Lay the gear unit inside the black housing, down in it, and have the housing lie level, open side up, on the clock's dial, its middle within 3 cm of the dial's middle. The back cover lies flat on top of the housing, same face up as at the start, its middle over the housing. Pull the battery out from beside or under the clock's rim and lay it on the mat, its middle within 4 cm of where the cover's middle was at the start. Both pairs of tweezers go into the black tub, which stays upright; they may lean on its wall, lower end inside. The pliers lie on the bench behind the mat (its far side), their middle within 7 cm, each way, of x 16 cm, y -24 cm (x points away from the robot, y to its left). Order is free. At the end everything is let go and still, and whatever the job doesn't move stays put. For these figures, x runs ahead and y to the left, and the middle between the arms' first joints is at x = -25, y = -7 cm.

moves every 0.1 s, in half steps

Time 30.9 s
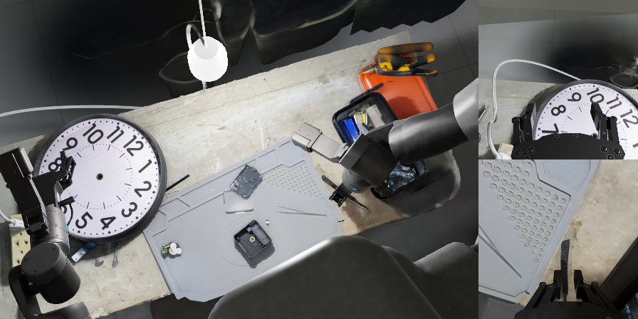C578 R553810300500600500560500580017e606685315 L415774306471560575594500535072e464732182

hold
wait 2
R495502496500500500494
R495506493498500499494
R495506493498500499492
R497504496500500500493
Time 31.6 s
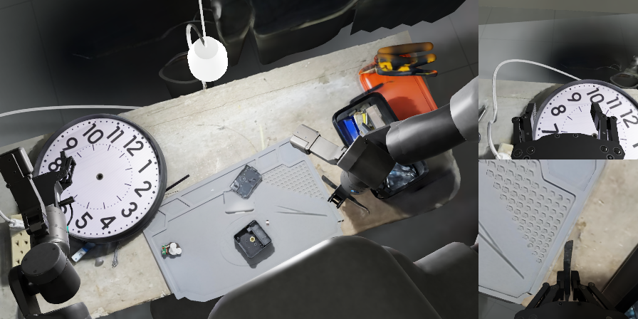C578 R553811300500600500560500580009e605685315 L415774306471560575594500535072e464732182

R499500497500500500495
R499500497500500500495
R497500496500500500495
R497500496497500501495
R497500496497500501504
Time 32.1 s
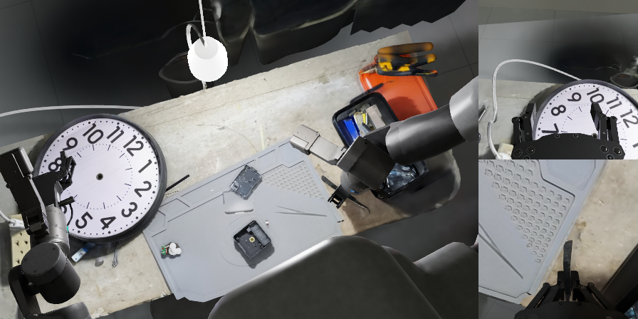C578 R553811299500600500559500580009e605685315 L415774306471560575594500535072e464732182

hold
hold
hold
R498482499
R498462499
R498434504
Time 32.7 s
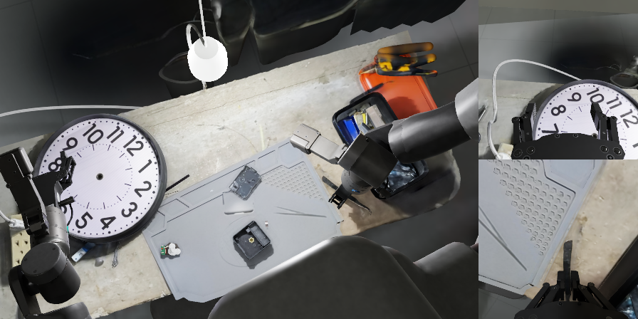C578 R553806299501600499559501580009e608682314 L415774306471560575594500535072e464732182

R500418504
R515428529502512501500
R531442551502522501500e564464460
R542470563504526500500e557476461
R542490561502528501500
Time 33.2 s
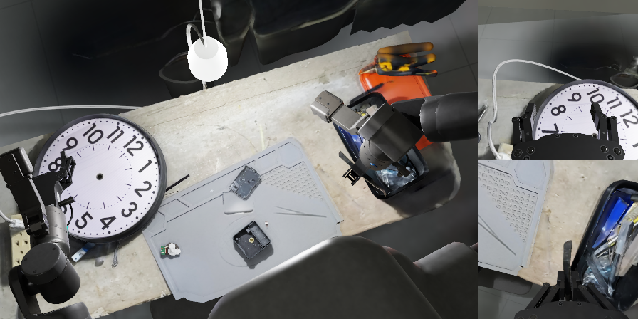C578 R559792308500600499571501571009e620674308 L415774306471560575594500535072e464732182

R537500547500522500500
R538504554503520499500
R537508552501522498500
R537508552503520499500
R519502529502510501500
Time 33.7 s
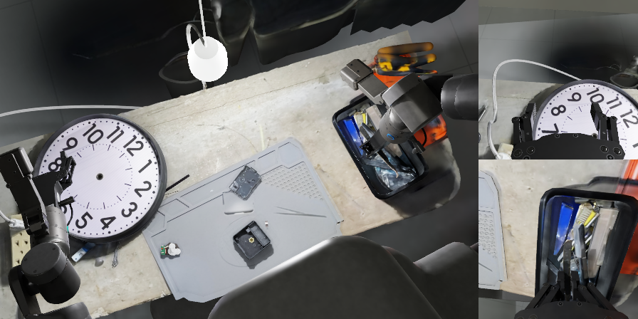C578 R568794318500600499582501557009e624672305 L415774306471560575594500535072e464732182

R516508521503508499500
R514516522501508498500
R516518521501508498500
R514514516500508500500
R512512512500506500500
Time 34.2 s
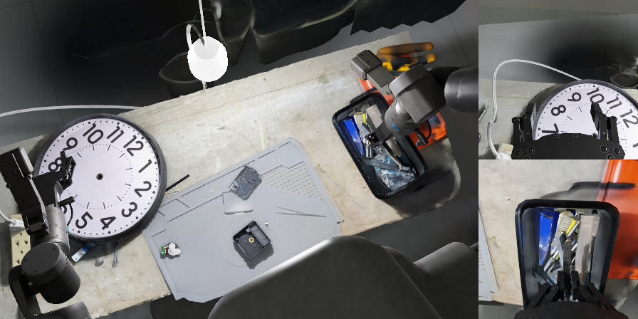C578 R571797323500600500585500552009e623672306 L415774306471560575594500535072e464732182

R507514508
R505514504
R505516503
R505516504
R505510503
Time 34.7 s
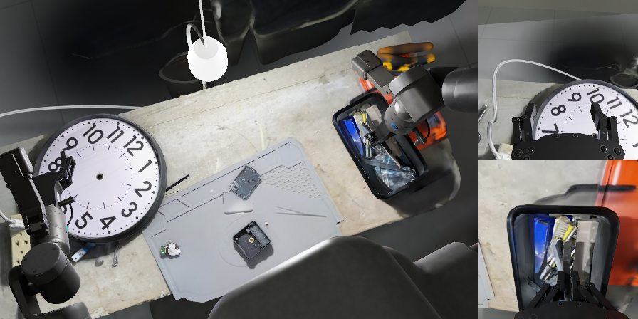C578 R571800324499600499586501551009e622673307 L415774306471560575594500535072e464732182

R505504503
R504502502
R504502502
R504502502
R504502502
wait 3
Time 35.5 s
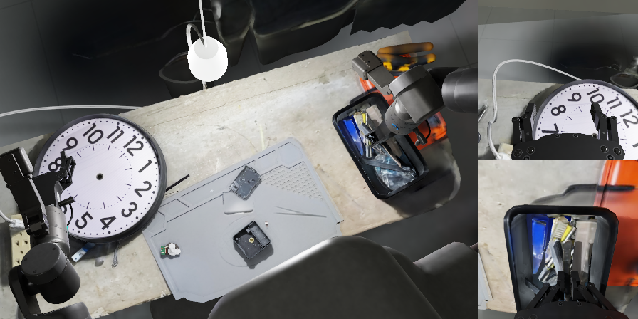C578 R571801324500600500586500551009e622673307 L415774306471560575594500535072e464732182

R500498500500502500540
R500496500500502500540
R501478507500494500540
R503462517502488501534
R504464538505478504522
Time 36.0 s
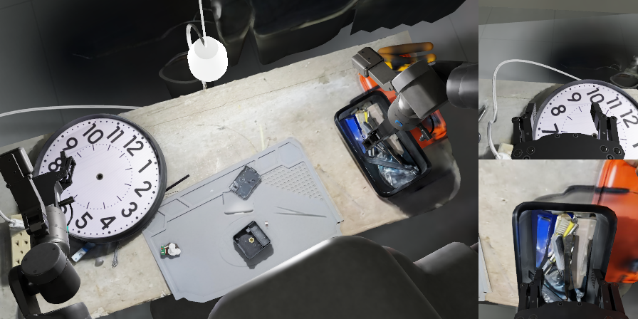C578 R572796326500600500582500558067e623672305 L415774306471560575594500535072e464732182

R509472549506468505510
R512480553505466503500
R513486551505466503500
R515492552505466504500
R516494550503466504500
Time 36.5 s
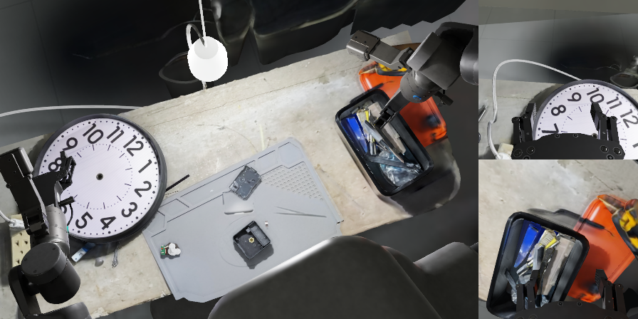C578 R575793338495600503558500581072e624669305 L415774306471560575594500535072e464732182

R517496551503466504500
R513496551504466506500
R515498552503466504500
R515500552503466504500
R514500554502466505500e488508512
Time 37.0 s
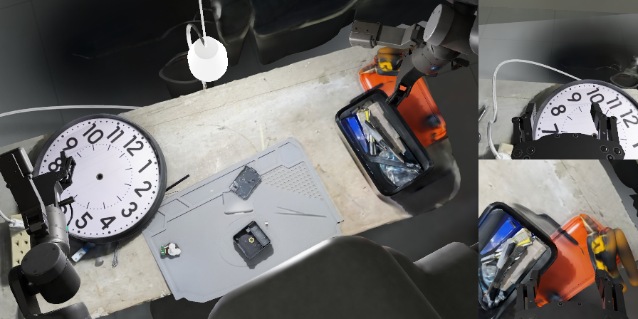C578 R578793349489599503531500595072e622668308 L415774306471560575594500535072e464732182

R519502552503466504500e486512511
R515506552502466505500
R511506546500468504500
R515506529502482501500
R512508521502486501500
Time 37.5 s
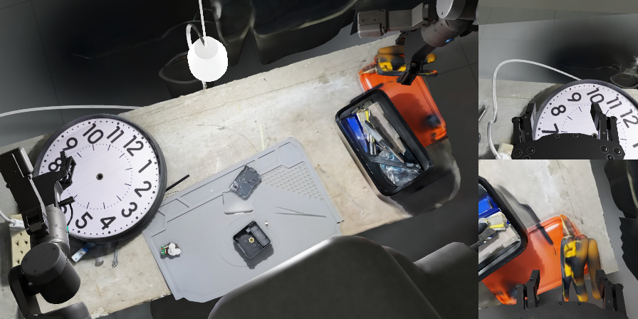C578 R581794361484599501502500600072e616671312 L415774306471560575594500535072e464732182

R508510520499484502500
R507510521499486502500
R508508515500490500500
R507510508
R504512506500496500500
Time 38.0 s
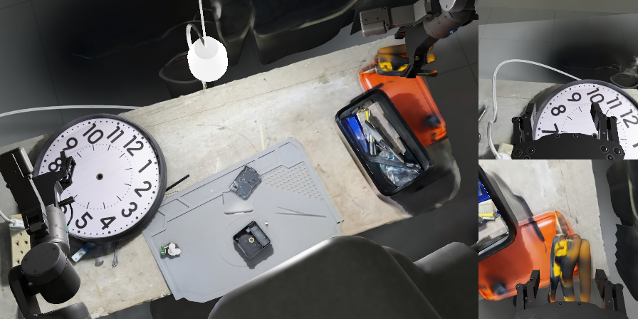C578 R582796365483599499492500600072e612673314 L415774306471560575594500535072e464732182

R502514505499494502500
R502512505
R503510504
R500504500
hold
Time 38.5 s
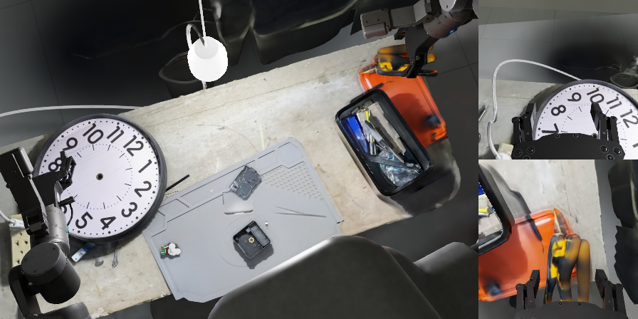C578 R583799366483599498489500599072e610675315 L415774306471560575594500535072e464732182

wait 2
R497512501
R499522502
R502524501
R501518503
R501512503
